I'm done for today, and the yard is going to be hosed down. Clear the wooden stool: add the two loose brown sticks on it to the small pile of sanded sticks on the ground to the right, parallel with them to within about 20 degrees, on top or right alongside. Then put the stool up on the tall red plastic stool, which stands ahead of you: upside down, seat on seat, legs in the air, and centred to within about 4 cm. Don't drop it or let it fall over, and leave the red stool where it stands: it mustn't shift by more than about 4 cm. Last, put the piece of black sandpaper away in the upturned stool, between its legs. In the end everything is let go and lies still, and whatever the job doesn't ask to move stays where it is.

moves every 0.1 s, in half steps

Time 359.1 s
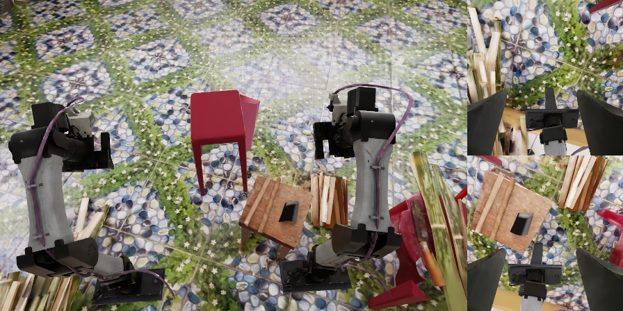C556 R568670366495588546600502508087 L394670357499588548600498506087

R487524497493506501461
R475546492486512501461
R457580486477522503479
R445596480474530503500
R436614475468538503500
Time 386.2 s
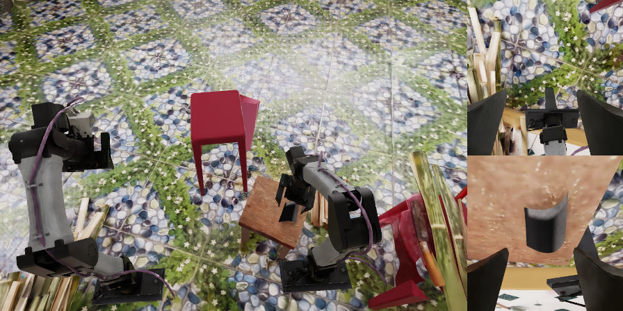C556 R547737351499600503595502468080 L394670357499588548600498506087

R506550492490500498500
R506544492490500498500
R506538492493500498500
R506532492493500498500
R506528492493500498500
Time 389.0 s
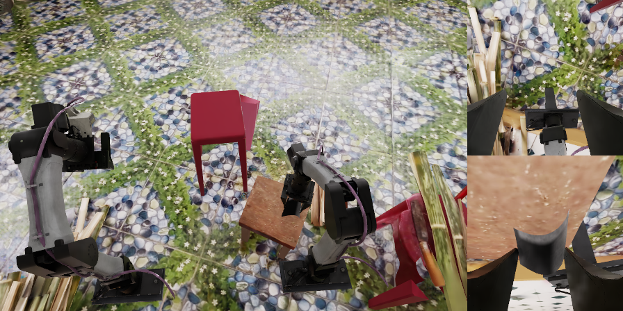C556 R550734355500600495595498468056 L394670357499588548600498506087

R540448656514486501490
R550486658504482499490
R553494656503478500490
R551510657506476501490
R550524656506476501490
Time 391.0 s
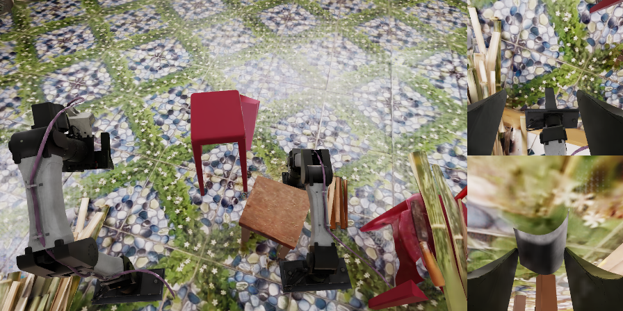C556 R565808397500600496600500498056 L394670357499588548600498506087

R496504524
R495498522
R495498519
R496498517
R496498517
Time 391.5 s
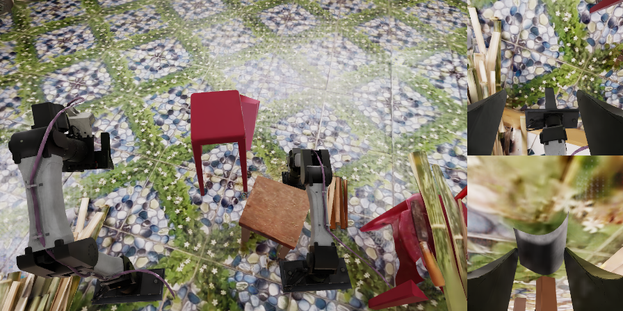C556 R565809399500600498600500498056 L394670357499588548600498506087

R497498513
R498498507
R498498504
hold
hold
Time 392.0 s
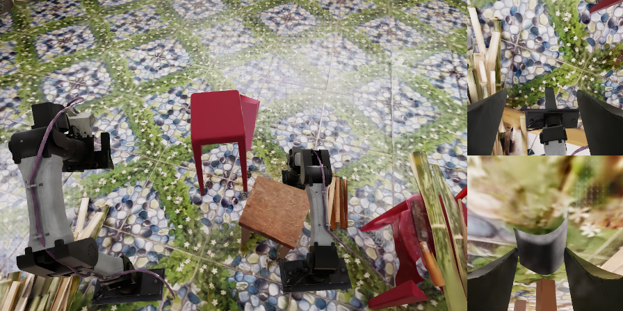C556 R565808401500600499600500498056 L394670357499588548600498506087

hold
hold
hold
hold
hold
R500500500500500500518 L518516506497504497483
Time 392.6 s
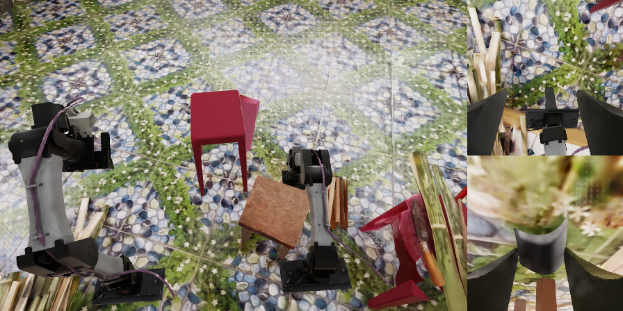C556 R565808400500600499600500498057 L394670357499588548600498506083

R500500500500500500518 L533532512496508493483
R500500500500500500514 L558556517493510488490
L576568517490512482500
R500474500 L594584513488508473500
R499446498 L603594511487504469500
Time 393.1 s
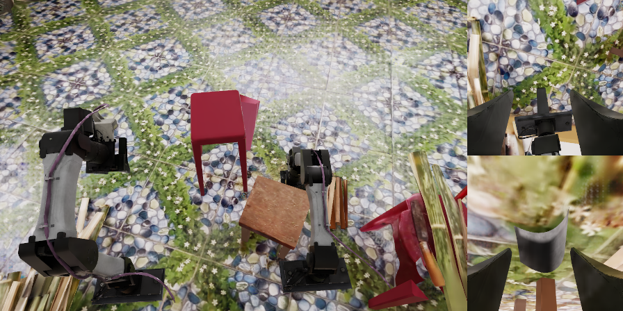C556 R565808400500600497600500498073 L406684362510590542600490498070

R507424489498514501500 L609604504482498466500
R514402486500530503500 L611606497480494462500
R529398484497554500500 L609610491475488461500
R544408474493572498500 L606614488473484460500
R554426461486584493500 L605618483467480460500
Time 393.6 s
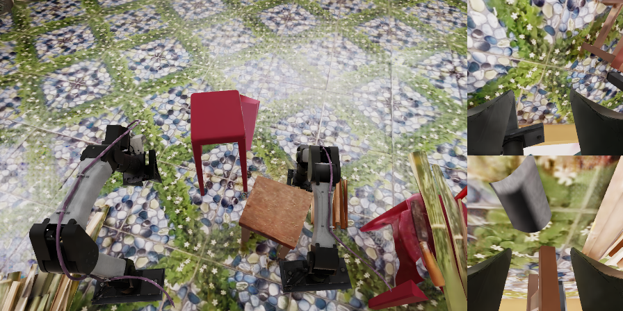C556 R571796392499599488597498474073 L426708363527590533595470503070

R556440449481586490500 L605624476464478460500
R554448446479586484500 L602624470463476461500
R552448447479584481500 L602622463461476462500
R550452444478584477500 L599620457458476462500
R547456441474582475500 L599620450457476463500
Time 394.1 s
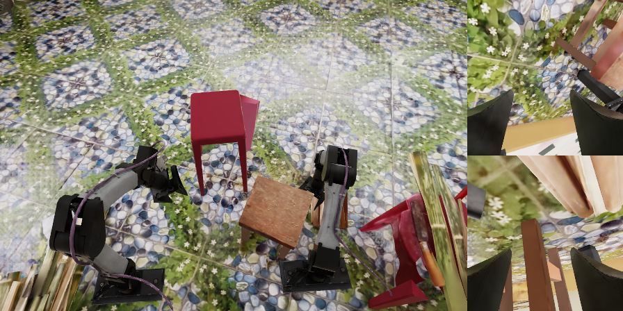C556 R581791377494595469569481430073 L444734360544587522585452521070

R538462435471582474500 L594614444458478465500
R529466432470580476500 L591608441459480466500
R514472426467580478500 L584598441463482468500
R504474427466580481500 L580590442465486470500
R491478430465578485500 L575582443466490471500
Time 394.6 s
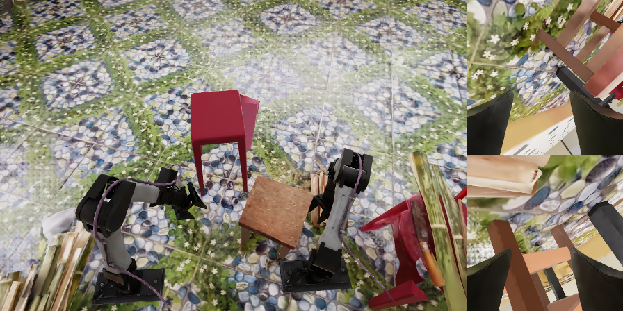C556 R585788359482585450526455415073 L462756354559579515571440536070

R480480431461580491500 L573576447470492473500
R465484438461580496500 L571570454477496472500
R454488437457580501500 L569566458480500472500
R442494439452578508500 L571564467486502473500
R433498441449578513500 L572564474490506472500
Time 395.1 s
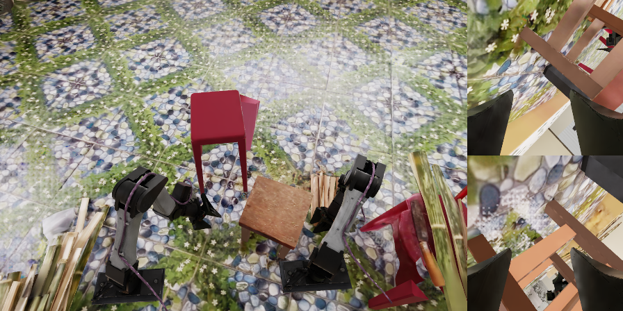C556 R580787346455569443487432427073 L476771350573567513559428537070

R431498453449576516500 L581560495499508470500
R431494463448576519500 L587558514506510466500
R435494478450576521500 L594556532516510463500
R436494485448576525500 L597558542522512461500
R443494497452572527500 L585550547522510464500
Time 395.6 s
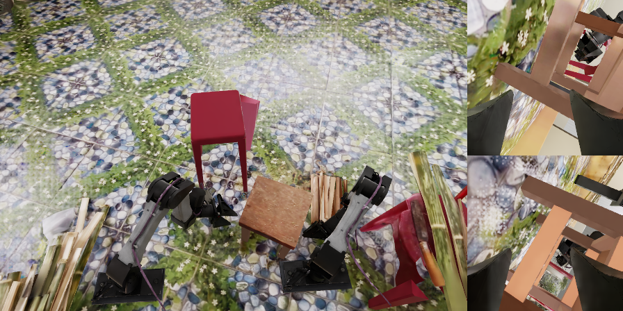C556 R569788339423544454473412462073 L495784359588544519540410519070

R449494503453568528500 L573540548523508468500
R459496513459562526500 L555526545521506472500
R468498518462558523500 L547518542521506475500
R479500522470548517500 L534514529515506480500
R488500523476540515500 L525510521511504485500
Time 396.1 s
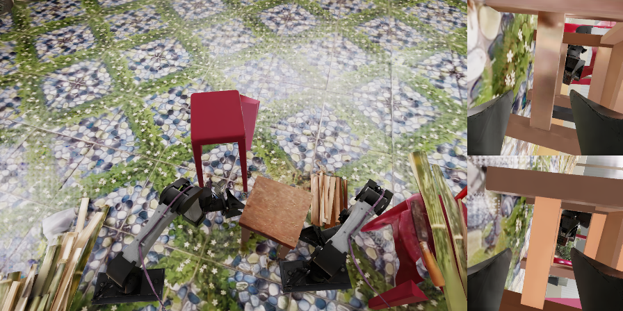C556 R562789339405520477481402493073 L506788372594523523523403501070

R491500520479532512500 L520508515510504487500
R490500516480530514500 L517508514511504488500
R492498512485522510500 L511510507505504493500
R494494508489514506500 L505510496
R498492507493508504500 L501508492
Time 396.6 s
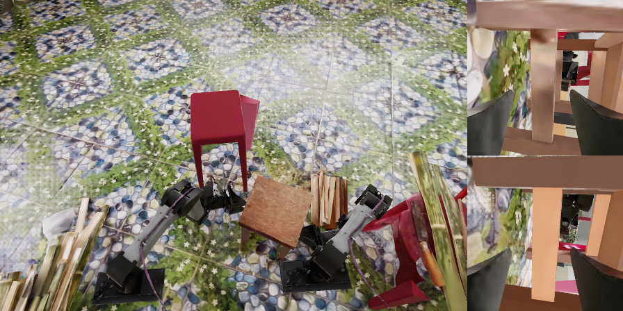C556 R561790341402514488486401502073 L508788375596516524518402496070

R499492506494506502500 L501510492
R500492503494506502500 L501510492
R497492500494506502500 L501510492
R497492500494504502500 L501508492
R496492498 L499504493
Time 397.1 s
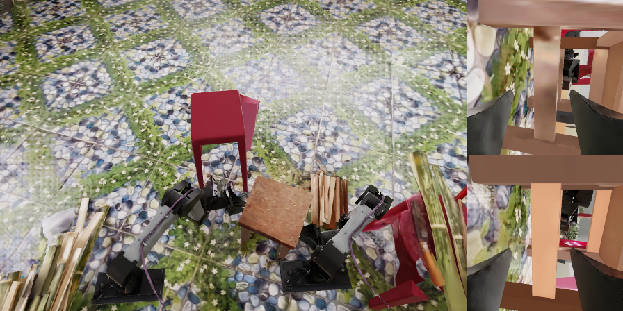C556 R561790342401513490486401504073 L508789374596517523518402496070

R496494498 L502500496
R499494498
R500496500
hold
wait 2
R492498506 L512502493
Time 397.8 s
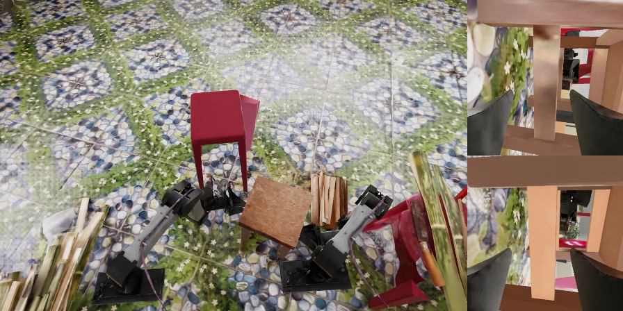C556 R560789341401512490487401506073 L508789374596516523517402496070

R483500511 L522502489
R476502518 L534504485
R469504523 L540504485
R471506521 L536506491
R475504520 L530506496500492500500
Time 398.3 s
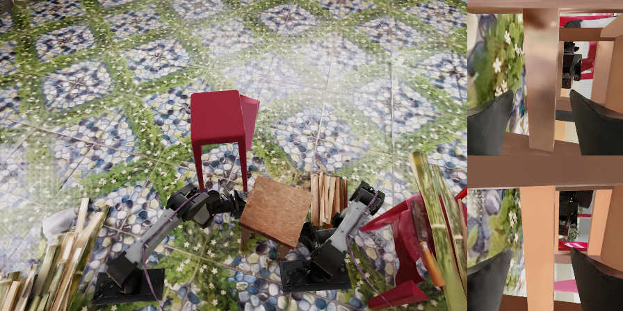C556 R555789343401511490488401506073 L516789369597515519517402495070

R481504518 L521506503498492501500
R483504517 L515504506498492501500
R490504513 L509502511500492503500
R495504509 L505504512500492503500
R498504507 L502504512500494503500
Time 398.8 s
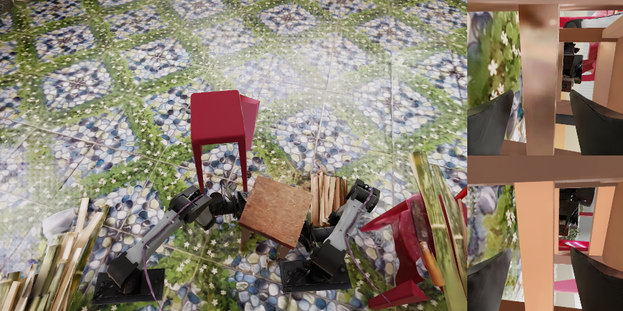C556 R553789345401511491488401507073 L518789368597515520516401495070

R498504504 L500504510500494503500
R498504504 L499504508500494503500
L499504508500494503500
L498504507
L498502504
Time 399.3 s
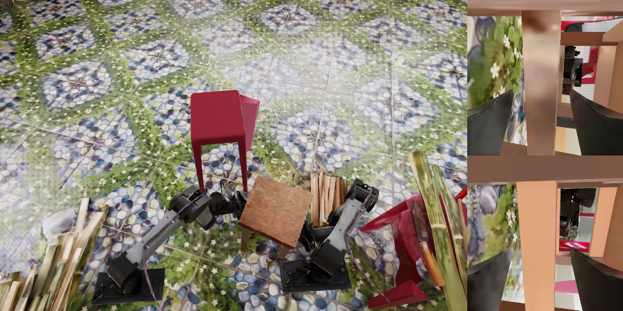C556 R553790345401512490488401506073 L518790369596516522517402495070

hold
hold
hold
hold
R501498502502500499460 L500500500500500500460
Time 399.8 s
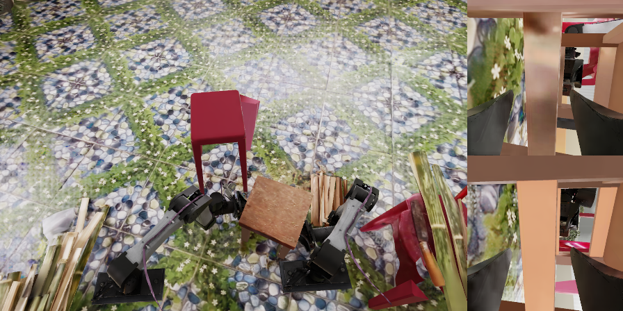C556 R553790345401512490487401505064 L518790369596516523517402496061

R501500502502500499460 L500500500500500500460
R500498500500500500460 L500500500500500500460
R499498498498500501465 L499502498498500501465
R499498498498500501466 L499502498500500500465
R499498498498500501466 L499502498500500500465
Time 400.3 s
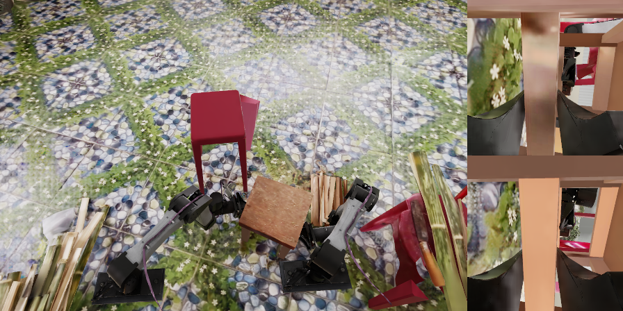C556 R553790346401513491486401505035 L519790369596515523517402495036

R490474500500494503490 L486480493498506501490
R480452504500490503490 L476458486495510504490
R467416507504482505490 L457422479497518503490
R460384512508478506490 L450384471500528500490
R458356521524474507490 L442346467509538492490
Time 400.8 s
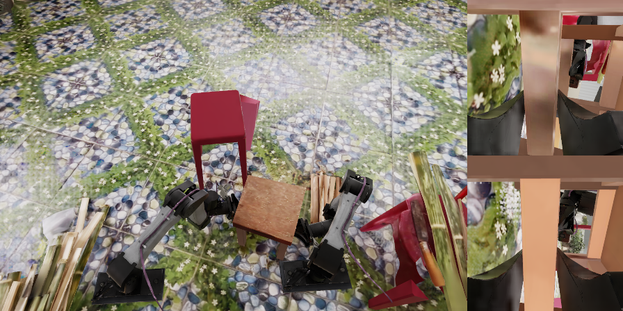C556 R547781345403514478484402508035 L510784364595525518525403502037

R455338527540474508490 L439316470524542485490
R453338528558474507490 L444300476542542479490
R453342525567474509490 L447298476555542476490
R460358520574476509490 L455312477565540475490
R464370516577478509490 L461324478569540477490
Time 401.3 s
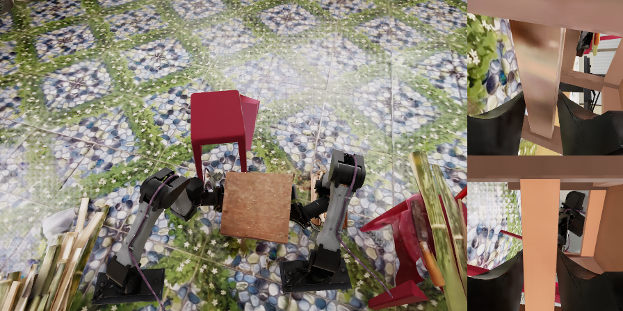C556 R538753349411526463483405475034 L499756361598518509520405476037

R470382517577482509490 L467338478573538479490
R471388518577484509490 L469348481574534480490
R471394524576486507490 L469358487574530483490
R470394527572490508490 L468362493575524485490
R467394529569492511490 L467362501575518485490
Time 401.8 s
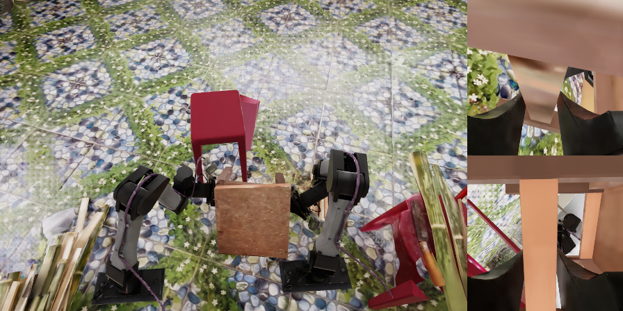C556 R533736353418547467488430429034 L493736359599512501510427433037

R468392534567496512490 L465362508573514484490
R466390538565498514490 L465362511571512486490
R465386536564500515490 L463360512571510486490
R464384535562500519490 L463358512572508487490
R464382535561500520490 L462356510572508487490
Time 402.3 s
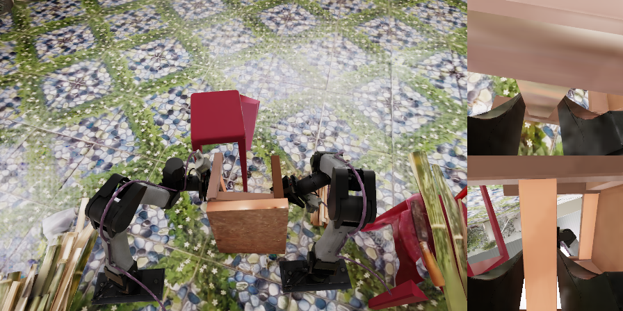C556 R529720359424563486495473404034 L489720361599510502506465406037

R464380532559500521490 L462354508572506487490
R464378532562498522490 L463354505575506487490
R466374531562498522490 L463352502575506487490
R466370528560498523490 L463350499576506489490
R466368528557496523490 L463350496576506489490
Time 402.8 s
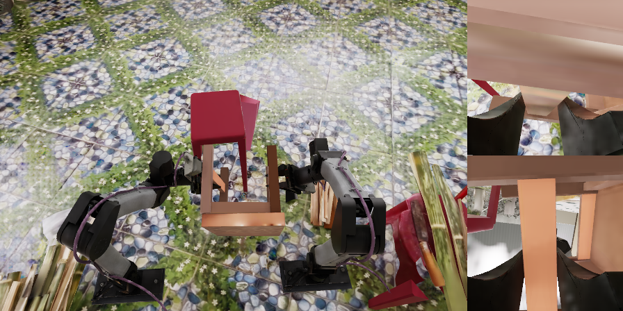C556 R524704364424565511502519402034 L483703363599510508507511401037

R466364525559494524490 L465348492578508491490
R469360525560494523490 L467348491579508492490
R468352524563494523490 L467342491582508492490
R469344523567492522490 L468334493585510493490
R470340520569492524490 L470330491587510493490
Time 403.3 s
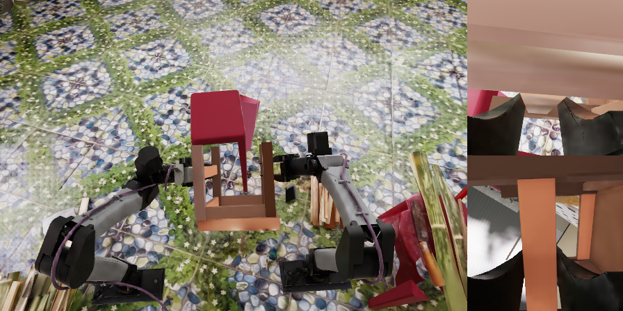C556 R518689368423555532507557418034 L478688365598510515508551414037

R471338518569490521490 L470330486587510496490
R472334513572490521490 L469328481589510494490
R472330510573492520490 L471326477590510496490
R474324509578492519490 L473322476591510498490
R477328503575494516490 L473328470588508500490
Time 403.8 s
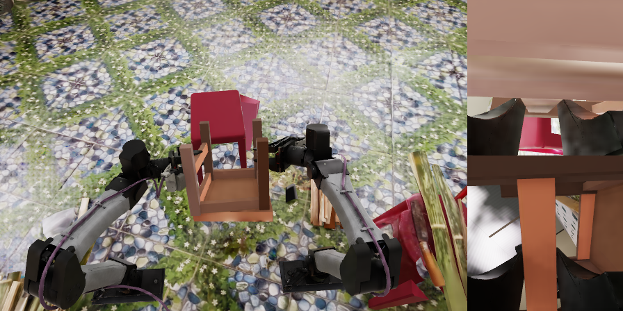C556 R512672372419536547508585448034 L472672367597509522505583444037

R480332501574496514490 L476334468587508501490
R484336500571498514490 L478342467582508500490
R489336499571500514490 L481344464580508499490
R492344496565502514490 L484352461570508500490
R494348492563504513490 L485358460563510498490
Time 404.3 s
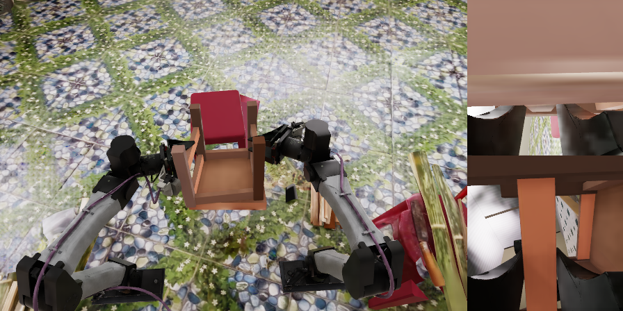C556 R508661374417519553505596473034 L468661367596509528498597474034

R498354491559506511490 L490366459556510496490
R502360490554506510490 L493374459553512495490
R504372489547506510490 L494384458545512494490
R507376489543506508490 L497390458541512493490
R507380489542506510490 L499392457538512492490
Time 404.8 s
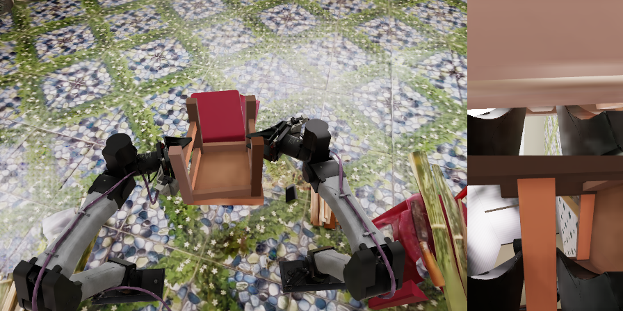C556 R507657374417514554505598481034 L467657367595509529496598482034

R508382488539504509490 L500394459535512492490
R508382488539504509490 L498394460535512492490
R508382488539504509490 L497394461536512491490
R508388491536504509490 L499402462532512492490
R508404494529504507490 L499418464525512492490
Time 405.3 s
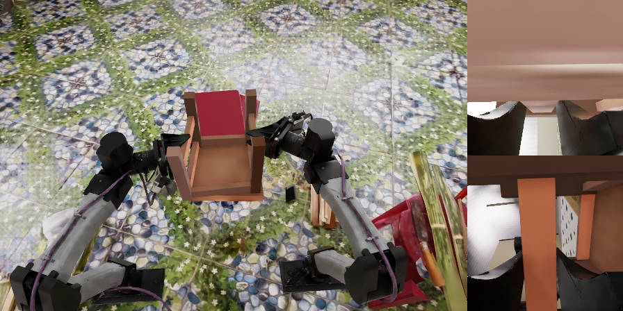C556 R507649372416506555503600492034 L466649365596504528497600494034

R507432499518504506490 L500448474513508494490
R506466508508506504490 L501482489505506496490
R507492515501508502490 L503506500
R507500518498508501490 L503514503493502501490
R507502518497508500490 L503514503493502501490
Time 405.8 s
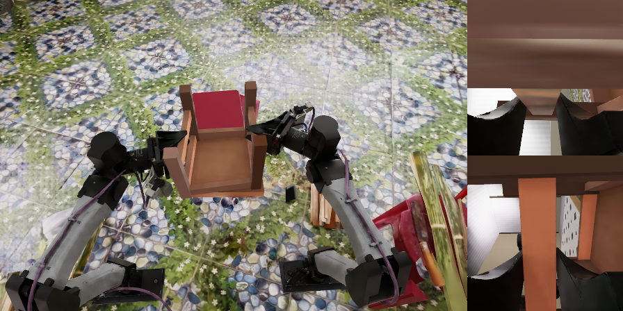C556 R506642370415501553501600499034 L466643362597500525499600501034

R507502518497508500490 L503512503494502499490
R505502537498508501490 L502512524
R501502558498508501490 L501514546
R498506589497508500490 L498514577
R497506606496508501490 L497512593
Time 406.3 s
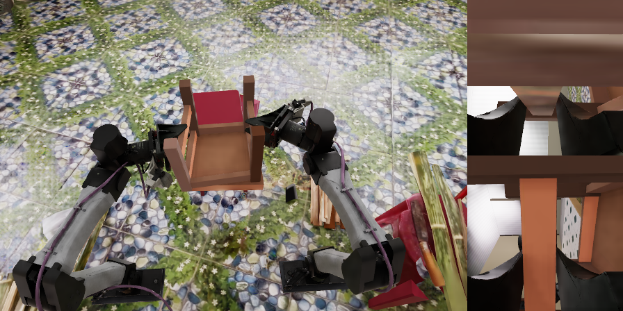C556 R505642378416501555501600499034 L465643370597500525500600499034

R495504623498510501490 L495510610
R494502632500510500490 L493508620
R495500636500510500490 L493506627
R495500636500512500490 L493506627
R495500636500512500490 L493504627
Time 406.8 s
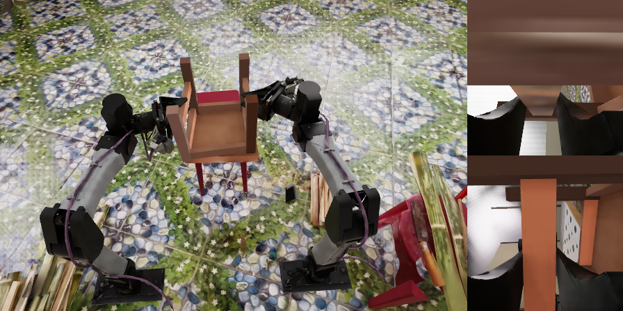C556 R503643406419502558501600497034 L462644398597500525500600497034

R495498636503510500490 L493504627
R497500635500510500490 L492504626
R497502632500508500490 L492504623
R498506621500506500490 L495510613
R499510609 L495514605
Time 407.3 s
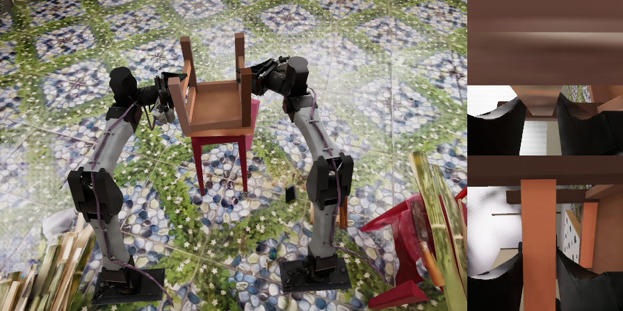C556 R500644434420502560501600498034 L460646425597500525501600498034

R504524577 L497526572
R507532549 L500536544
R508530522 L502534519
R509520511 L504524507
R510516502 L504520499
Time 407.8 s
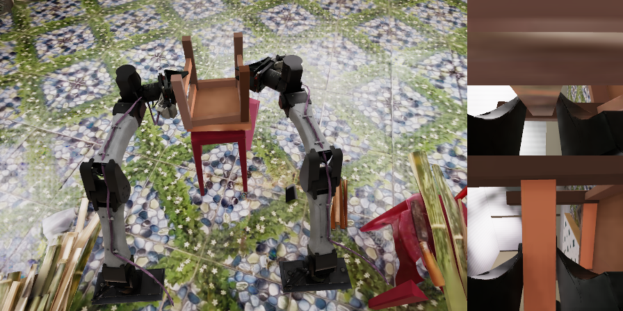C556 R499650442421501561501600499034 L459651434597500525500600499034

R510524502 L506528498
R508542501493502501490 L506542498494500502490
R510546500490502500490 L503546497491500502490
R512534498492502499490 L505536496493500501490
R512518495 L505520493
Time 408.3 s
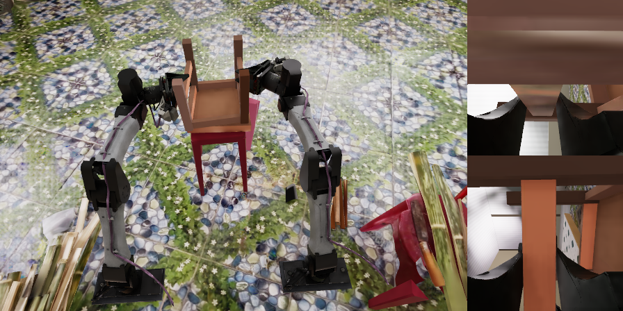C556 R499653443421500561500600500034 L459655434597500525500600500034

R512514495494502499490 L505518493494500502490
R512514495494502499490 L505518493494500502490
R512514495494502499490 L505516493
R512516495494502499490 L505516493494500502490
R511514494494502499490 L505516493494500502490
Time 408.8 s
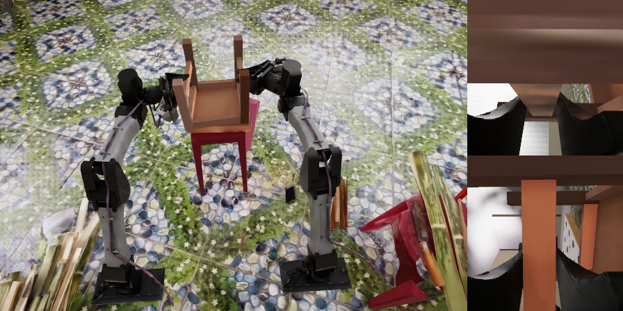C556 R499654443421499561499600501034 L459655434597500525500600500034

R509514495493502498490 L503516495
R509514498493502498490 L503516497493498501490
R507512499 L503516497493498501490
R507512499 L502516499
R506512501 L503516500
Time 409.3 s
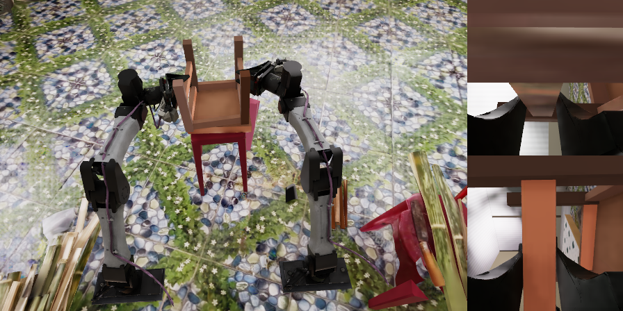C556 R499654442421500562500600500034 L459655433597500525500600500034

R506510501 L501514502
R506510501 L501516502
R506510501 L501516502
R504510502496500498540 L501514502496498501540
R505510503496500498540 L500514503496498501540
R503512500496498498540 L499516506494498499534
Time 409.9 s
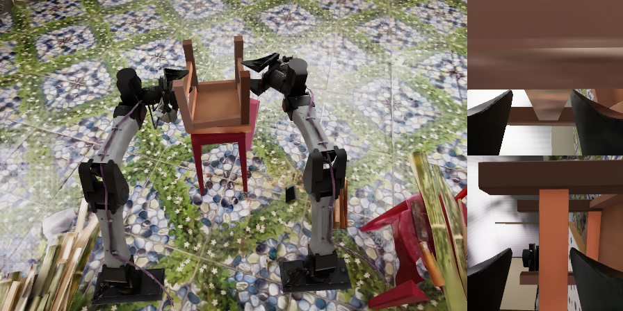C556 R505649443425498566498600501074 L460652430598500521500600503072

R475538495493488495516 L497530521492492499500
R487548485493486495511 L473544524487490500500
R512548474493486495500 L451538519490490500500
R552548460493488495500 L425528500493490501500
R583536447496488495500 L395512485497488500500
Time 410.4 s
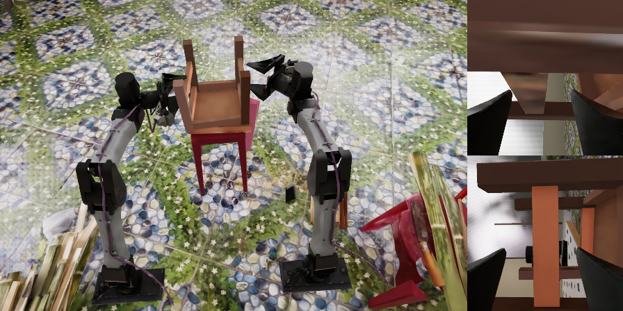C556 R511652441425500567499600499087 L455658429597501523499600496073

R613536439500490484500 L389492454503484500500
R623544432501490473500 L403480429506482501500
R619570431504490458500 L428480422506482501500
R613590433508490447500 L440486427506480501500
R592620435515488439500 L447500445503480500500
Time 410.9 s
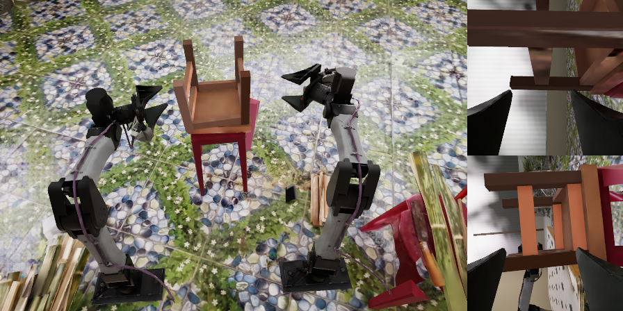C556 R541659429431517571517598493087 L439655413595501532500600499073

R576640438519486435500 L449508459500480500500
R551662440519486432500 L453508477499482498500
R537676444518488434500 L459506487500484500500
R525684448514492435500 L469506500497486500500
R523686453512494436500 L476508509497488500500
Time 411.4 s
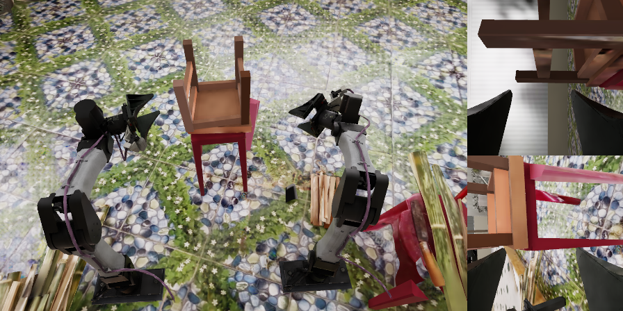C556 R552687418441537572554584500087 L435655405593500536500600500073

R524686454510498437500 L479510515497490500500
R525686451508498437500 L478512518497490500500
R524688447503500438500 L478512518497490500500
R520688445502500439500 L480512517497490500500
R514688442500500440500 L484512516497492500500
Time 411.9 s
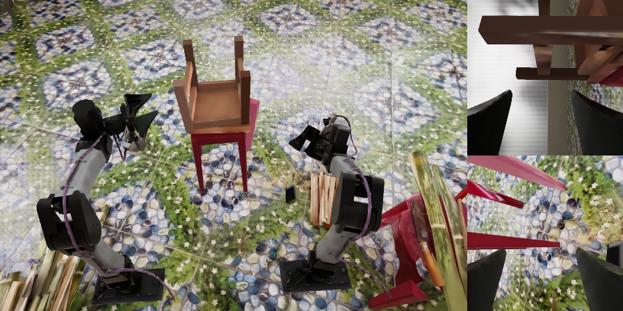C556 R559719410463549579582558503087 L433655406592500538500600500073

R513690437497500440500 L489510512497494500500
R516698435493502441500 L493510511
R516714428486502442500 L496510508
R516726419481504443500 L499508506
R518722415480504444500 L498508504
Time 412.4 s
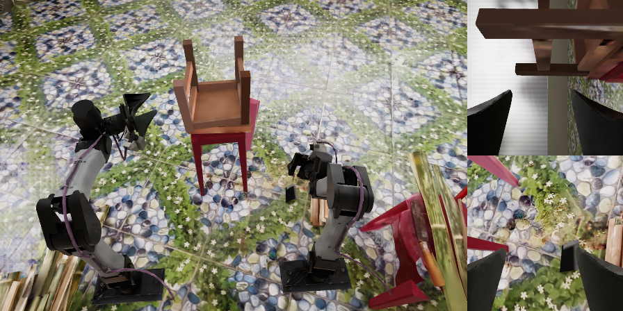C556 R563748403486550586597525501087 L432655407591501541500600500073

R515710420479504450500 L500508503
R513702425479502458500 L500506503
R506680435479500468500 L501504502
R501666445478498477500
R493634467483496486500
